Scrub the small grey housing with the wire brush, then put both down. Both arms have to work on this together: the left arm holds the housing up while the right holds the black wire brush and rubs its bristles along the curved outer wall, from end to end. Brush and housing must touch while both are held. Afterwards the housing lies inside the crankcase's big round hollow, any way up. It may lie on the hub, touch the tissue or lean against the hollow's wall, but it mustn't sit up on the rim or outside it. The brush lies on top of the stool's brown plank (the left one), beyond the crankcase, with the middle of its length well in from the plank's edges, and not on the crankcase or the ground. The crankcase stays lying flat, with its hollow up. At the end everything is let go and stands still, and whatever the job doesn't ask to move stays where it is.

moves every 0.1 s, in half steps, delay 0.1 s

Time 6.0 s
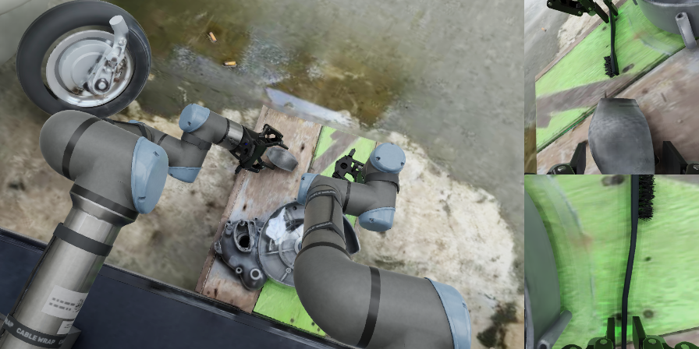C576 R565824307493598483553518583019 L513818341573567487446545429069

hold
hold
R500500500499500498481 L498500501500500500460
R500500500499500498481 L498500501500500500460
R500500500500500500481 L500500500500500500460
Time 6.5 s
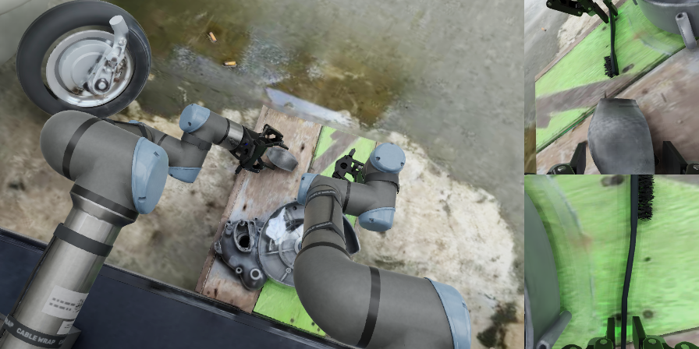C576 R565824307493598483554518583019 L513818341574567487446546429069

hold
R502500499500500500493 L500500500500500500460
R502500499500500500494 L500500500500500500460
R502500499500500500494 L500500500500500500460
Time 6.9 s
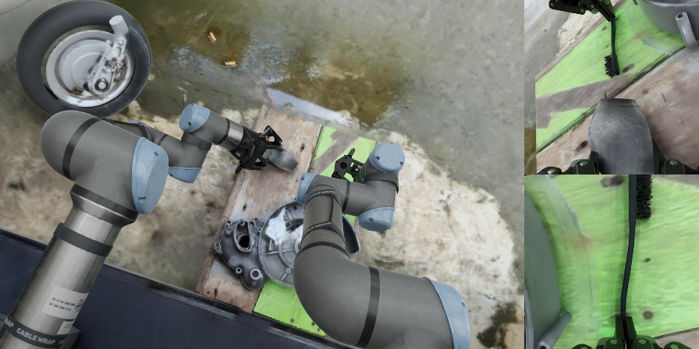C576 R565824307493598483554518583006 L513818341574567487446546429044

L500500500500500500460
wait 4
R500490500 L500490500
R501480502 L500482500
R503452507 L500454500
R506422513 L500426500
R502382510501498502494 L507396497505500496490
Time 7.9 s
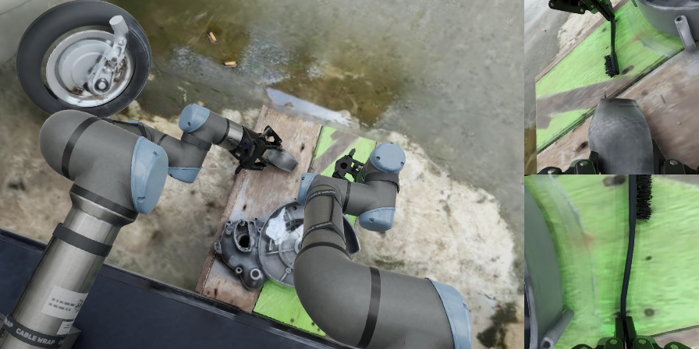C576 R565823307493598483554518583006 L513816341573567487446545429044

R501352502500496504494 L516376491508500494490
R490334474500490509494 L533374476522498486490
R479324448498486514494 L551378462531498477490
R471326425498482516494 L568386447542496470490
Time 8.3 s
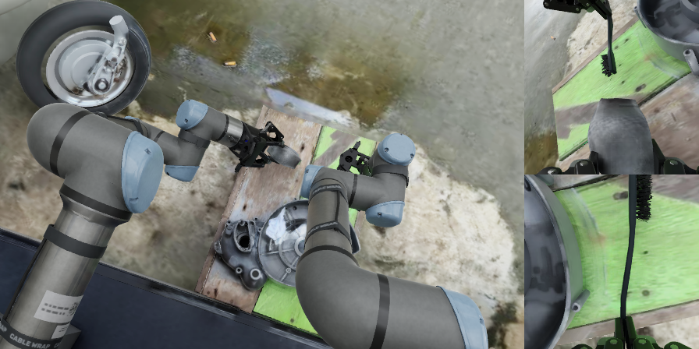C576 R565807307492598483552519583006 L515804340575565490447549431044

R467334412497480519494 L580392438550496464490
R468350414497480519494 L583398432553496463490
R468366418498482516494 L584404429553496463490
R470388434498488514494 L577418432548496465490
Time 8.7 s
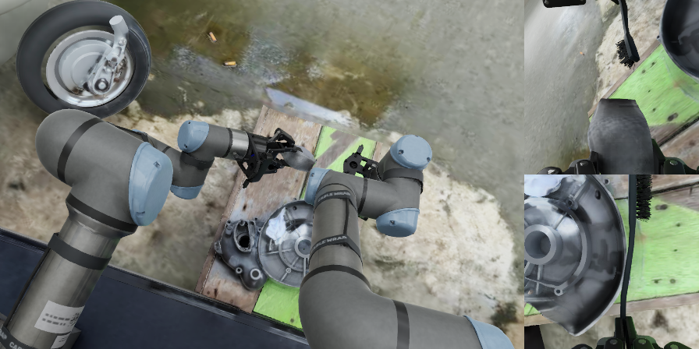C576 R562788298486597481544524587006 L524791334583555503456568441044

R473406449498492510494 L571426438545498469490
R476434476498502505494 L559438447538498472490
R479456498496510500494 L550448456531498477490
R485476511497512497494 L538460468523498483490
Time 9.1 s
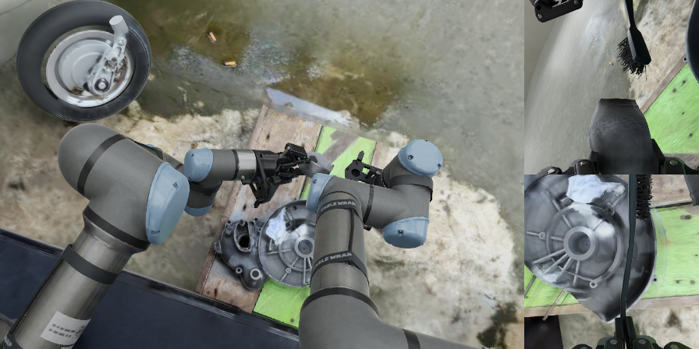C576 R559777291483596479539526588006 L533782326590542513467583455044

R486488517497512497494 L527470477518498487490
R492492517498510496494 L518482486512500492490
R495494513499506498494 L509488491506500495490
R497496508 L505494496
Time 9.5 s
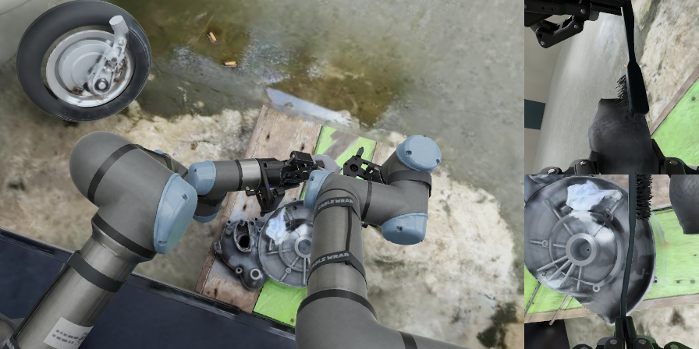C576 R557775292482596478544527586006 L536778323592536517472588462044

R498498505 L503496497
R497500503
hold
hold
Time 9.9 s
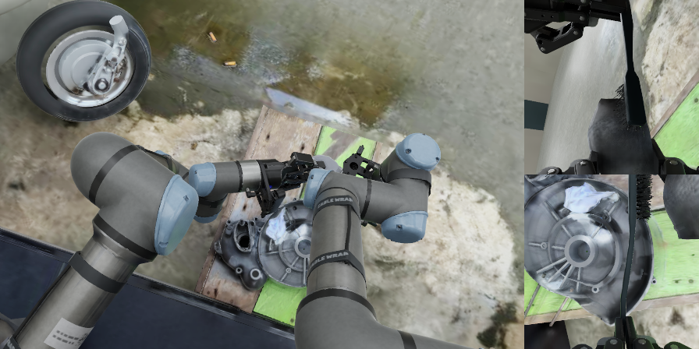C576 R557774293483596478545527585006 L537778322592535517473589463044

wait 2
R495498502499504498494
R490496502498508496494
R484494503496516495494
R477492504495522494494
R473490503494528492494
R469488505493530490494
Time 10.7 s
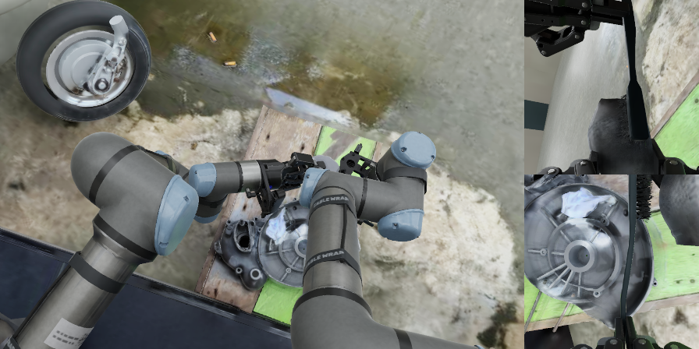C576 R555774293483596478550528582006 L537777322592535517473589463044

R474488505493528490494
R479490507494524492494
R490494511495518494494
R499498513498510496494
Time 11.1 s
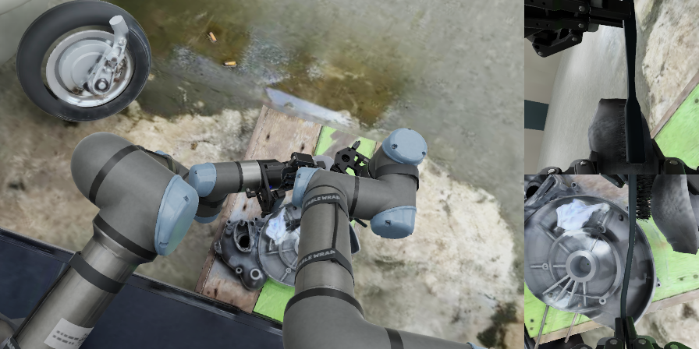C576 R552774294484596477560528575006 L537777322592535517473589463044

R504500514499506498494
R506502508
R503502503
hold
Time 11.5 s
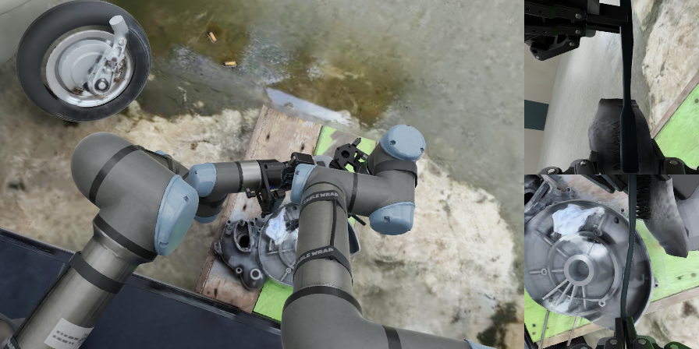C576 R551773295484596477563528572006 L537777322592535517473589463044

hold
R479494498497520493494
R456488496492538486494
R416480503483570477494
